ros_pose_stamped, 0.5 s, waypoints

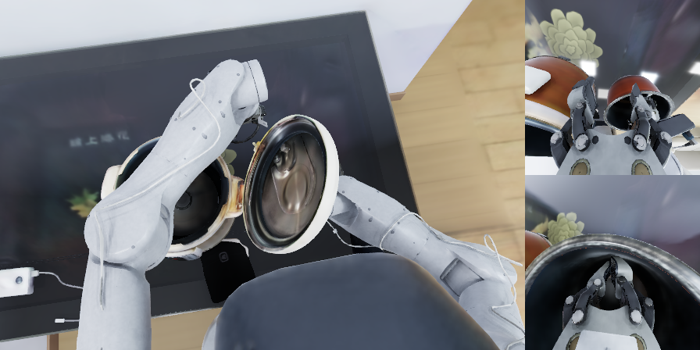R 502 -82 82, 68 29 -67, 17 -96 -23, 0. L 562 22 188, 14 -2 -99, 17 -99 5, 58. Camera 189 33 1027, 27 -4 -96, -15 -99 0
right_pose: {position: {x: 0.5016, y: -0.0820, z: 0.0816}, orientation: {x: -0.914, y: -0.036, z: -0.378, w: 0.141}}
right_gripper: {position: 0.0000}
left_pose: {position: {x: 0.5624, y: 0.0219, z: 0.1882}, orientation: {x: 0.994, y: 0.085, z: 0.068, w: 0.018}}
left_gripper: {position: 0.0585}

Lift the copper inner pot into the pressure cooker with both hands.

right_pose: {position: {x: 0.5859, y: -0.0837, z: 0.0839}, orientation: {x: -0.914, y: -0.033, z: -0.380, w: 0.140}}
left_pose: {position: {x: 0.5631, y: 0.0225, z: 0.1888}, orientation: {x: 0.994, y: 0.085, z: 0.068, w: 0.018}}
left_gripper: {position: 0.0577}
